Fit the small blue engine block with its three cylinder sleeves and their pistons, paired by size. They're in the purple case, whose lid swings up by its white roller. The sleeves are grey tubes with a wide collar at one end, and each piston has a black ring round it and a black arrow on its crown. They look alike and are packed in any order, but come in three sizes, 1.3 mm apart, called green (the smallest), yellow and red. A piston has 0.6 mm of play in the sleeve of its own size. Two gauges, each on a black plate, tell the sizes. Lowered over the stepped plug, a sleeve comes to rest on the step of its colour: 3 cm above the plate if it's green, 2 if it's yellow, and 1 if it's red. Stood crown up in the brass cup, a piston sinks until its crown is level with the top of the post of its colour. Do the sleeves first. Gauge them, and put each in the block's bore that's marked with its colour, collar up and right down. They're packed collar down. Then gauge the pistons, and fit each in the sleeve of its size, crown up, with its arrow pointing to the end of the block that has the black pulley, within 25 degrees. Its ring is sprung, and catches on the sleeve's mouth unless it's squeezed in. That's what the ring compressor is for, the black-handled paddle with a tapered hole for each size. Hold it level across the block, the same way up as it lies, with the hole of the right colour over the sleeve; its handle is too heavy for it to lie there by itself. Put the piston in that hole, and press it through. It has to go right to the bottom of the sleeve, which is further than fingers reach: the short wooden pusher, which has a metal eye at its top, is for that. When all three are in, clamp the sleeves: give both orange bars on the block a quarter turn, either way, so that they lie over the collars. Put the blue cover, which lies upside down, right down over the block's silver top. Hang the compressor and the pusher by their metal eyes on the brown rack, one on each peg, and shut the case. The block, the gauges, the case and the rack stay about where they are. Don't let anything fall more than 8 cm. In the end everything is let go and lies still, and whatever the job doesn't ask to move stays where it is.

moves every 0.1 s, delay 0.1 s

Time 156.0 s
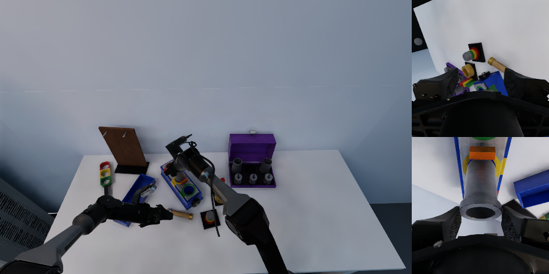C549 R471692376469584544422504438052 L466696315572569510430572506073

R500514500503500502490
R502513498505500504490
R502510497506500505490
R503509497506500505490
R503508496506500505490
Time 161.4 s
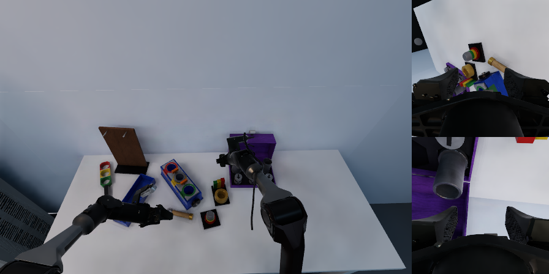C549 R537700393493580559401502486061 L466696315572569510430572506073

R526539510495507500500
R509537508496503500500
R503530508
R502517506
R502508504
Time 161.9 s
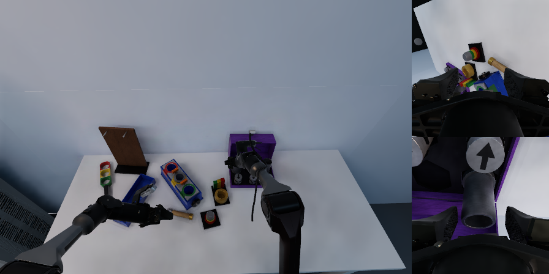C549 R543713395497584555400502491061 L466696315572569510430572506073

R502503503
R502502502
R503503502
R502503502
R502502502
R502501502
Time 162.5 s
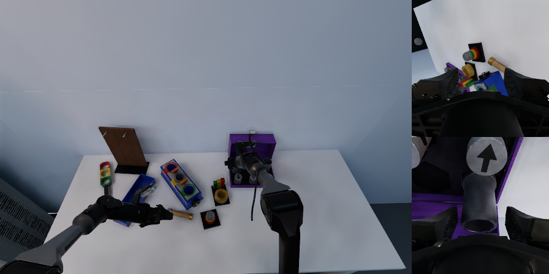C549 R544714396497583555400502491061 L466696315572569510430572506073

hold
hold
hold
hold
hold
R500500500500500500469 L500500500500500500505
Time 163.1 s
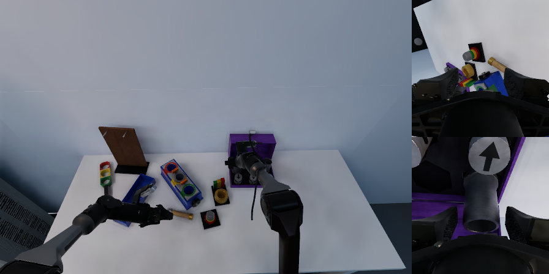C549 R544714396497583555400502492061 L466696315572569510430572506073

R499500500500500500469 L500500500500500500505
R499500500500500500482
R499500499500500500488
R499500499500500500488
R499500499500500500488
R500492500
R500484501
R500470500
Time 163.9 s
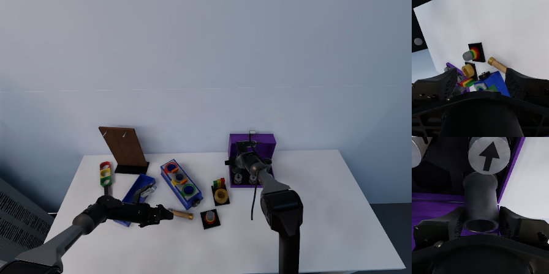C549 R544714396497583555400502492044 L466696315572569510430572506078

R500457500501501501490
R498452493501507512490
R496452487500513523490
R494460481497517531490
R493469477495518534490
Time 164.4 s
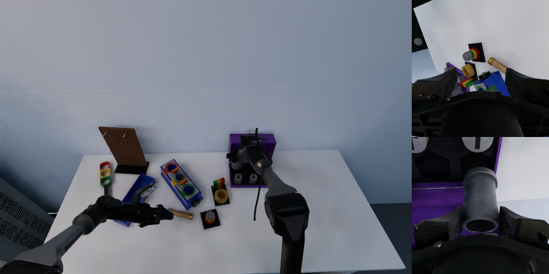C549 R545702394491583554401489501044 L466696315572569510430572506078

R492477474493518535490
R491479473492518536490
R491479473491518536490
R490478473491517536490
R490478474491517536490 L509497507496496498500
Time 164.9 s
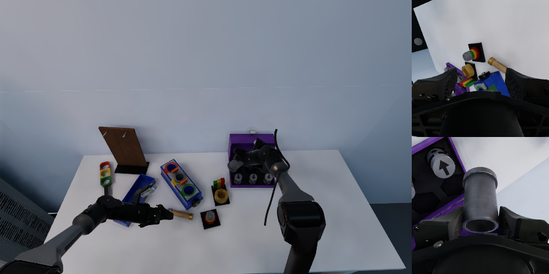C549 R544697384468581550420449531044 L466696315572569510430572506078

R489479474491518537490 L517494515491493495500
R489479474491518537490 L533488533484488491500
R489478475492518537490 L547484547479485488500
R489477476492518537490 L555480554477484486500
R489476477493518537490 L557479555477484485500
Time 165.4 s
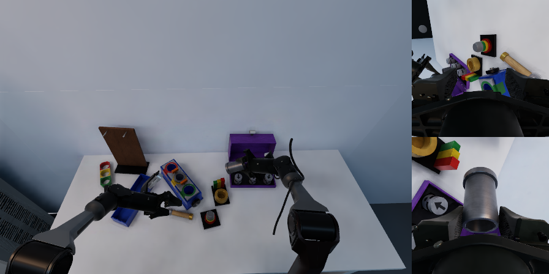C549 R543695373447568551463427558044 L476692327577563509439578485078

R490477480494516534490 L558479554477485484500
R491478482495514531490 L558480553477486483500
R492480488497510524490 L559481552477487482500
R492482491499507519490 L560481551478489482500
R493484495501503512490 L560484546479491482500
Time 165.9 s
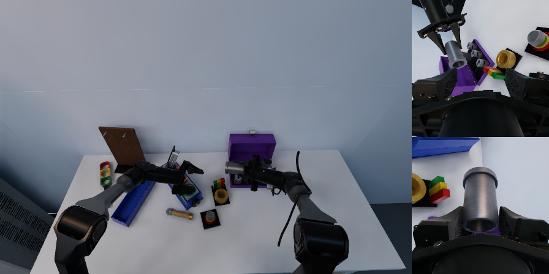C549 R540692365438553558504429570044 L498684353588546511465580451078

R494486496502501508490 L560486542480493482500
R494486497502499506490 L556496528485497487500
R494487496502498505490 L553504515490499492500
R494487496502498505490 L541507505495500496500
R494487496502498504490 L531507503497499498500
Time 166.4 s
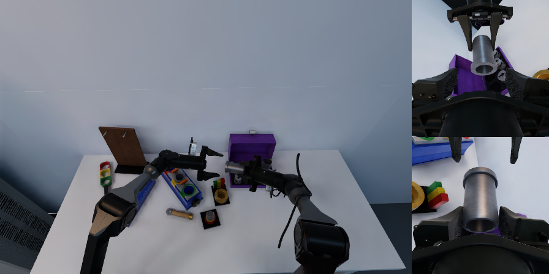C549 R540692364437550559510430570044 L521683368595530509483573433078

R495489497502499504490 L518503503
R497494498 L509500504
R499498499 L504499504
L503499503
L503500503
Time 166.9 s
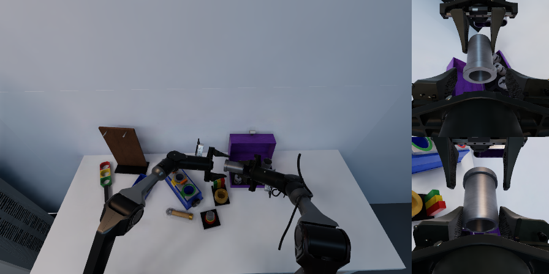C549 R538689364435547559513429570044 L525684368595530509484572432078

L503500503
L503500502
L503500500
L502500499
hold
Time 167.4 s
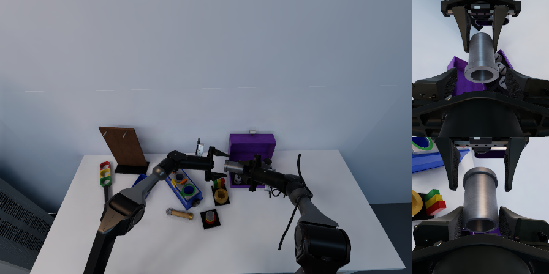C549 R538689364435547559512429569044 L526684369595530510485572432078

hold
hold
hold
L500500500500500500460
L500500500500500500460
L500500500500500500475
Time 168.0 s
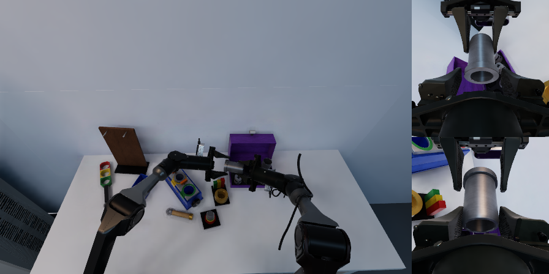C549 R539689364435547560513429569044 L526684369595530510485572432057

L499499501500500500487
L499499501500500500487
L499499501500500500487
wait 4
R499500500500500499523
R499500500500500500523
R499500500500500500516
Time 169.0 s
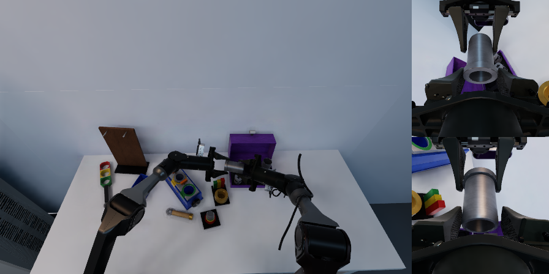C549 R539689364435546560513429569057 L526684369595530510485571432052

L501498499
L500497499
L500497499
L500498500
R509496493 L488496500502496504490
R516492485 L475494500504492509490
R518487476502499496500 L462495495511491517490
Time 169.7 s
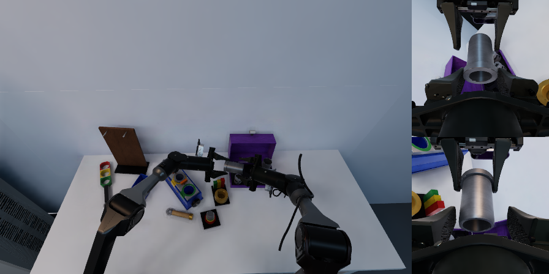C549 R539687363435546560513428569065 L525684368594532511484571431052

R518487470505497492500 L454497492518492523490
R507494468510492485500 L460502488523498525490
R498501468515487478500 L469507484526504526490
R489516476513482476500 L479510481527510525490
R485528484509481477500 L486511478527514525490
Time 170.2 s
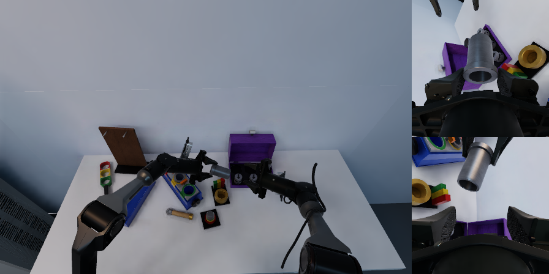C549 R544683352436548561492418557065 L510683361578557526459578454052

R486530490504485482500 L491511476526517524490
R489528494501490486500 L493510476525519523490
R496521497499495491500 L495509477525520522490
R501515499498498495500 L496509477525521521490
R503512500498500497500 L497508477525522521490
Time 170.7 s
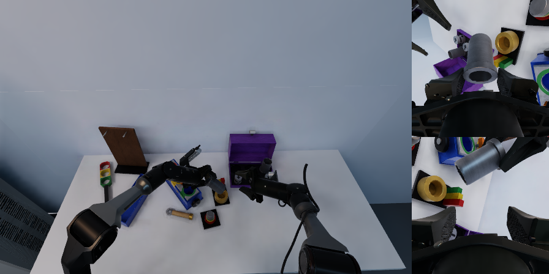C549 R538688350435554553472418549065 L508688350565571526427568495052

R504511500498500497500 L498508478524523520490
R504510500498500497500 L499507478524524520490
R504510501499500497500 L499507478524525520490
R503508501 L500507478523526519490
R502505500 L500507478523526519490
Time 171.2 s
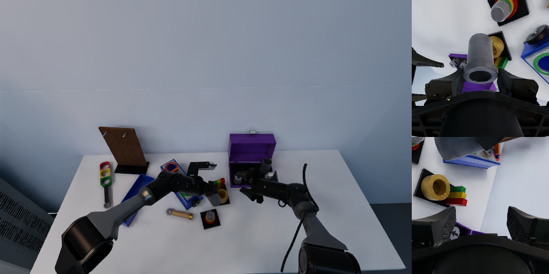C549 R539690350436556553470419550065 L508691339553581527418540540052

R501502500 L501507478523527519490
L501507477522527519490
L501507480520525517490
L500508483517523515490
L499511490512515510490
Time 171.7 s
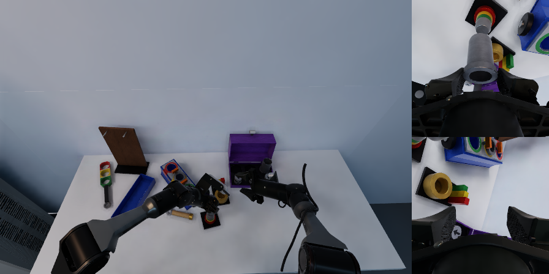C549 R539690350436557553469419550065 L508694330543585531431509572052

L499515496507508506490
L500511499504503502490
L501505501503502500490
L502504501
L501504501
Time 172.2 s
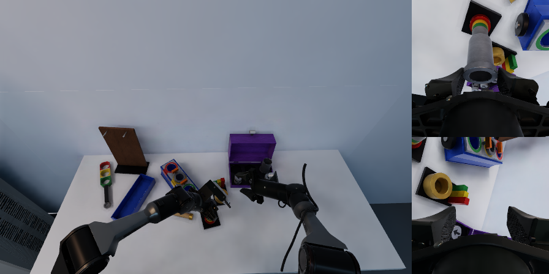C549 R539690350436557553469419550065 L508697328540586532438500579052

L501503501
L501503501
L501503501
L501502500
hold
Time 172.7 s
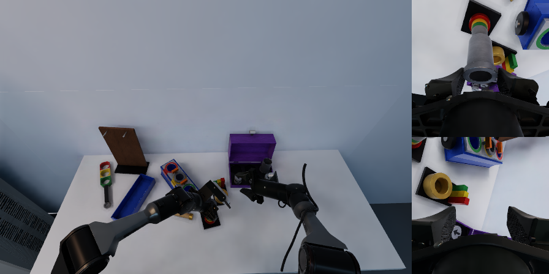C549 R539690350436557553469419550065 L508697329541585533439499579052

hold
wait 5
L500503500
L500506500
L500508500
L501508500
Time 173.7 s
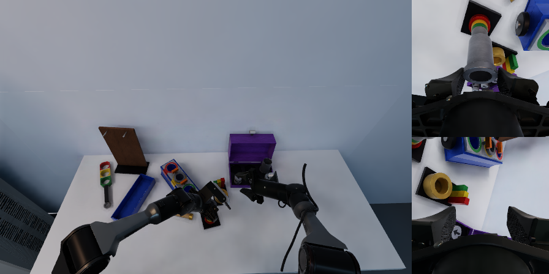C549 R539690350436557553469419550065 L508699328541585533439499579052

L501508500
L501508500
L501506500
L501506500
L500506500
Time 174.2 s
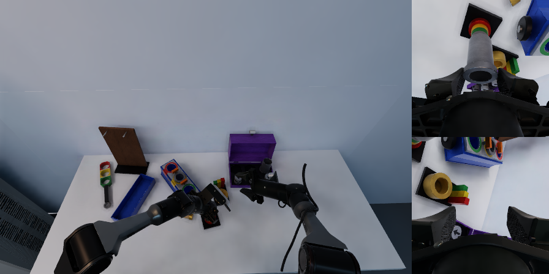C549 R539690350436557553469419550065 L508702328541585533439499579052

L500506500
L500507500
L500508500
L500506500
L498506499499500501490
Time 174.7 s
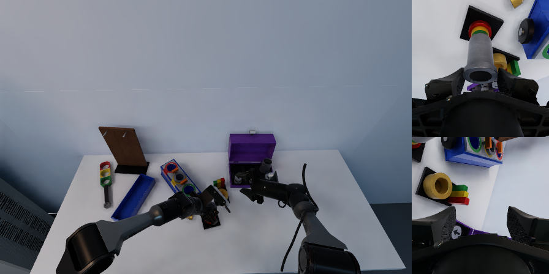C549 R539690350436557553469419550065 L508705328541585533439498579052

L497507499
L497506499
L496508498498500502490
L495509498497499503490
L495509498497499503490
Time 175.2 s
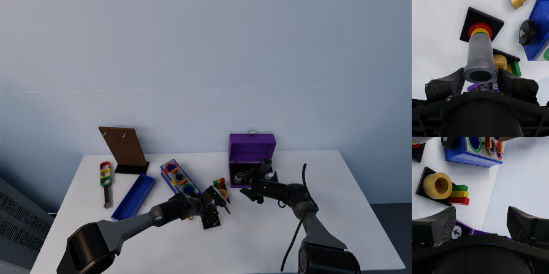C549 R539690350436557553469419550065 L508706328541585533440498580052

L495509498497499503490
L495509498498500503490
L495509498498500503490
L495508498498500503490
L496508498498499502490
L496507498498500502490
L500500500500500500490
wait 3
L500500500500500500523
L500500500500500500523
L500500500500500500515
L502493502
L503491503502500497500
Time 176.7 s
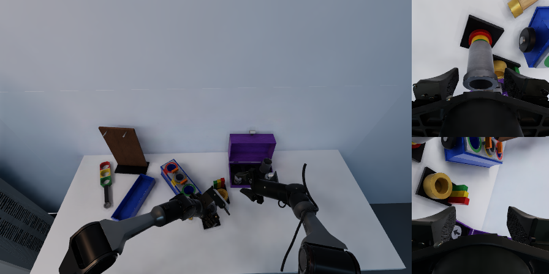C549 R539690350436557553469419550065 L507709327538587531440498580073

L503492502502500497500
L503492502
R496501498501496494500 L500482500
R493502495503492488500 L497473498
R486503491506485479500 L490469495497498498500
R480501487509481473500 L484469493494496497500
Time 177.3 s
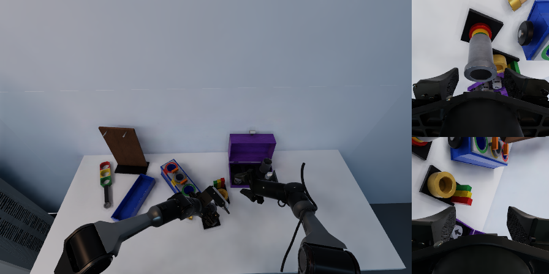C549 R538692349439563549457422546065 L507702327541585532439499580073

R477499485512478470500 L468477489485491494500
R476498484513477470500 L454486486477486492500
R476498484515476471500 L445498483472483490500
R477498485517475472500 L445505481469482489500
R476498485518475473500 L449507481470481486500
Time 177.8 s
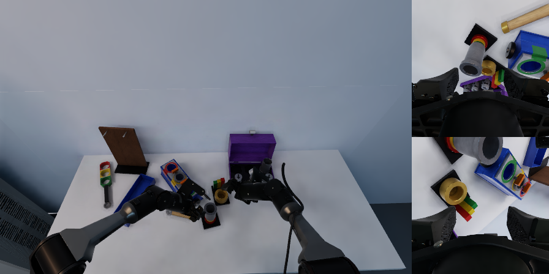C549 R527692342451577541418443509066 L489695323546587518426526562073

R476497486519474474500 L453506482472480484500
R475497487520474476500 L458504484475479482500
R475498487521473477500 L462503485477478481500
R475501488521473479500 L470501487481480481500
R475505487520473479500 L476499489484482482500
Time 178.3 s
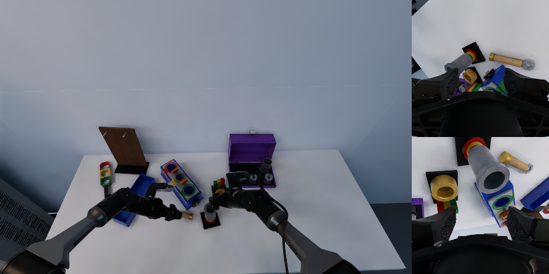C549 R516691337461581543409474466066 L471696318560579510422557526073

R479516491516477482500 L486498492489488486500
R483526496512481485500 L493497494493492489500
R490529501507489491500 L499497495496497493500
R494527503503495496500 L502497495497499496500
R496515503 L503497496498500497500
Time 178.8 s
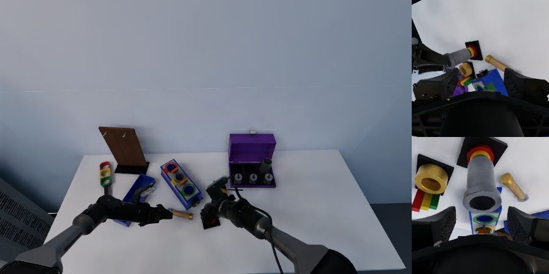C549 R507698334465581547421501439066 L466696316570571512428569507073

R497507502 L503497496498501497500
R498502500 L503498496498501498500
R498501499 L503498496498501498500
R499501499 L502499497
L502499498
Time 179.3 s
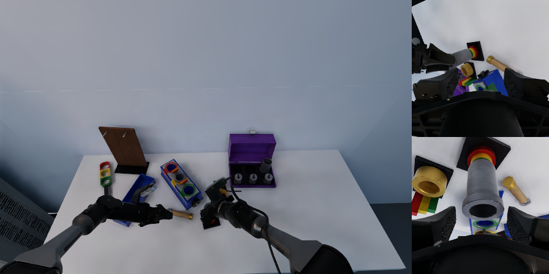C549 R507701335465581547421502439066 L466696316571570511429570507073

hold
hold
hold
hold
R500500500500500500472
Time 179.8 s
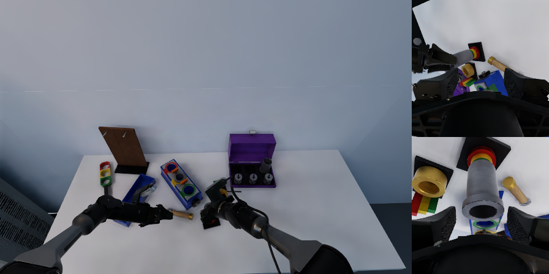C549 R507701335465581548421502439066 L466695316571569511430571506073

R500500500500500500472
R500500500500500500485
R500500500500500500488
R500500500500500500488
R500500500500500500488
R499493500
R499486501
R498476502
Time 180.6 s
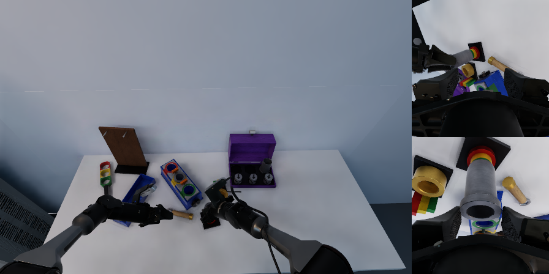C549 R507701335465581548421502438051 L466695316571569511430571506073

R498467503501500501490
R487462515501500500490
R476461528500500500490
R464464543498500498490
R458471551496499496490
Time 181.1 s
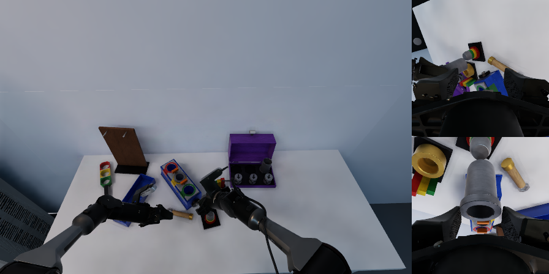C549 R501690341466582546421502438051 L466695316571569511430571506073

R457479552495499495490
R459484550495499495490
R470496536495500495490
R481506523495500495490
R493511509497501496490
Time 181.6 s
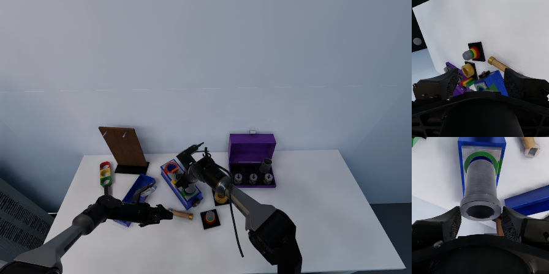C549 R483687360470587540423503436051 L466695316571569511430571506073

R499511502
R501503500
R501497501
R500493503
R499492503
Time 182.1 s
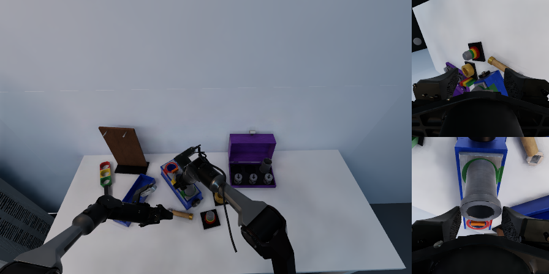C549 R482693361474590536423504437051 L466695316571569511430571506073

R499492503
R499492503
R499492503
R499493502
R499493502
R499494501
R500495501
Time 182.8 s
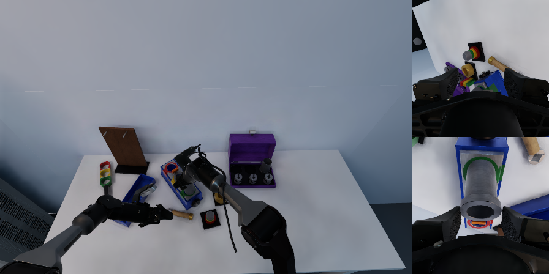C549 R482692361474589537422504437051 L466695316571569511430571506073

R500496500
R500497500
hold
hold
hold
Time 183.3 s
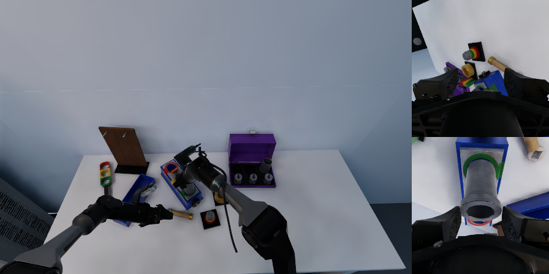C549 R482691361473589538422504437051 L466695316571569511430571506073

hold
R500503501
R500506501
R500508501
R500511501
R501514501
R500515501499500500490
R500515501
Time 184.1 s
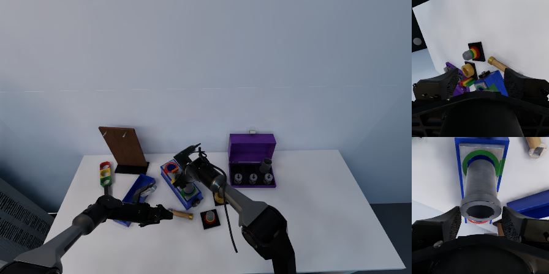C549 R481691362472587540422504437051 L466695316571569511430571506073

R502516499501500502490
R504516496504500504490
R505514494505500505490
R504509496506500506490
R503509496506500505490
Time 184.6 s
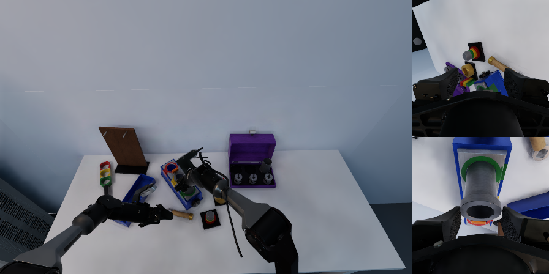C549 R482695361468584544422504437052 L466695316571569511430571506073

R502509497504500504490
R502510498502500503490
R501511499
R501511499
R501512499
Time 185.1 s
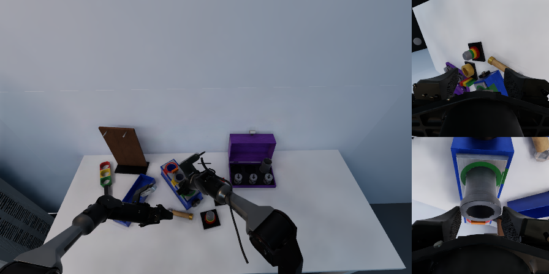C549 R483697360464580548423504437052 L466695316571569511430571506073

R501514500
R501515500
R500516500
R500518500
R500519500
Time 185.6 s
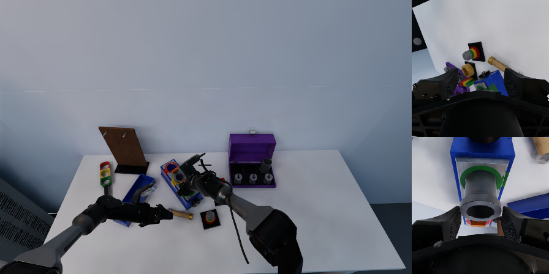C549 R483699360464579549423504437052 L466695316571569511430571506073

R500520500
R500520500
R500519500
R500519500
R500519500
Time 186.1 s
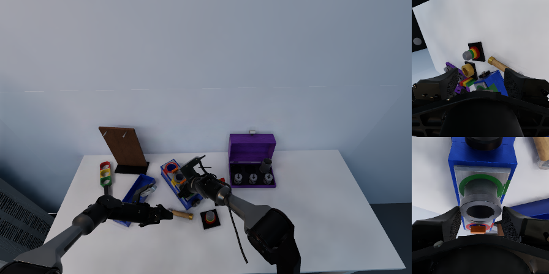C549 R483703360464579549423504437052 L466695316571569511430571506073

R500519500
R500518500
R500515500
R500513500
R500511500
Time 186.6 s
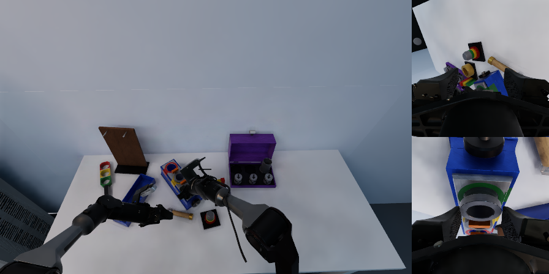C549 R483706360464580549423504437052 L466695316571569511430571506073

R500510499
R500510499
R500510499
R500508500
R500505500
R501502499
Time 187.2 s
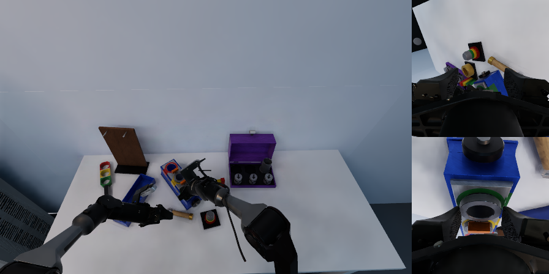C549 R483708360464580548423503437052 L466695316571569511430571506073

R501501500
R501500500
R500500500500500500514
R500500499500500500511
R501500499500500500506
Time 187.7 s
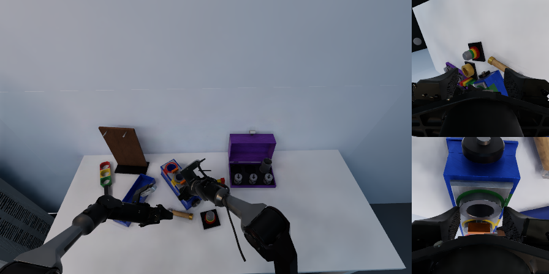C549 R483708360463579549423503437058 L466695316571569511430571506073

R501502498
R502502498
R502502498
R501491499
R501479499
R508471502500502500500
R516466506501504501500
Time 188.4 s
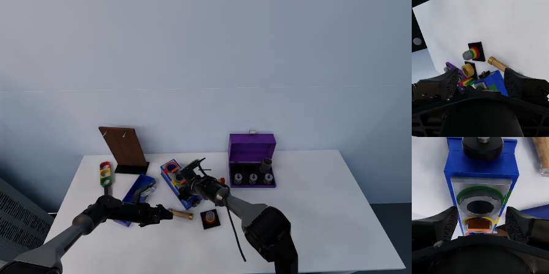C549 R483706360464580548423503437061 L466695316571569511430571506073

R542474515501510500500
R564482522499515499500
R578491525498519499500
R583498523497520498500
R583502522496520498500
